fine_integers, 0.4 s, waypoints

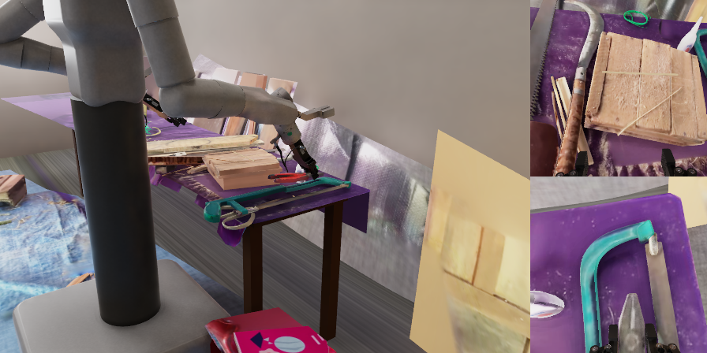R 505 -190 69, 53 -2 -85, -13 -99 -6, 25. L 271 195 187, 73 -30 -62, -17 -95 26, 70. Camera -376 -1157 500, 56 76 -32, 81 -59 0
50506,-18952,6862,-29912,2233,-8659,2522,27071,19493,18651,25789,-707,11705,7000

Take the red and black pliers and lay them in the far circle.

49275,-15563,13862,-26849,3748,-7870,0,31099,16530,19651,22894,1435,8421,7000
